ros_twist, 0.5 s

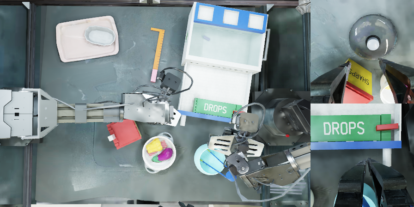R -42 -254 115, 46 -9 -88, -15 -99 2, 0. L 22 -4 87, 7 12 -99, -43 -89 -14, 45. Camera 1 -1 861, 6 -3 -100, 0 -100 3

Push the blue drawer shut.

right_twist: {linear: {x: 0.000, y: 0.000, z: 0.000}, angular: {x: 0.00, y: 0.00, z: 0.01}}
right_gripper: {position: 0.000}
left_twist: {linear: {x: 0.012, y: -0.018, z: -0.012}, angular: {x: -0.14, y: 0.05, z: 0.21}}
left_gripper: {position: 0.046}
